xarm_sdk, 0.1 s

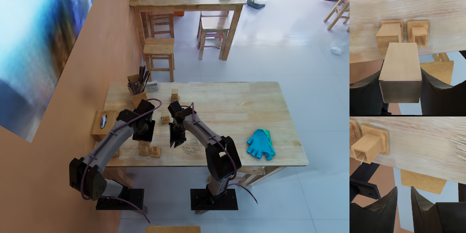R 239 -26 109, -1 30 -95, 2 -95 -30, 19. L 243 109 164, 26 -5 -96, -14 -99 1, 42. Camera -126 -45 990, 52 1 -86, 0 -100 -1
right.set_servo_cartesian([238.6, -25.7, 109.4, -162.6, 0.0, 1.4])
right.set_gripper_position(188)
left.set_servo_cartesian([243.3, 109.3, 163.9, 179.1, -15.5, -7.6])
left.set_gripper_position(414)

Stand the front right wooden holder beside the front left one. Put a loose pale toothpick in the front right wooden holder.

right.set_servo_cartesian([225.7, -64.1, 106.9, -159.9, -15.3, 13.2])
right.set_gripper_position(190)
left.set_servo_cartesian([237.9, 75.5, 141.1, 179.9, -14.3, -4.9])
left.set_gripper_position(258)
